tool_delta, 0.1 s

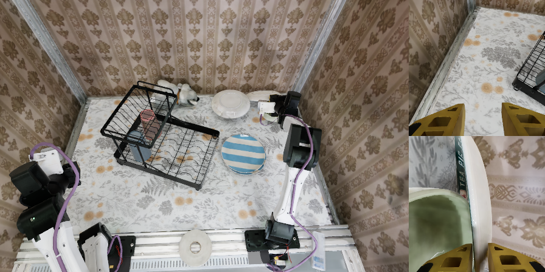R 346 825 782, -19 39 90, -5 -92 39, 10. L -433 654 316, -28 55 79, 94 0 34, 30. Camera 924, 1 83 56, 100 -1 0

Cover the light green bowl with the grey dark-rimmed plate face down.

R493528491488500497490 L500500500500500500499
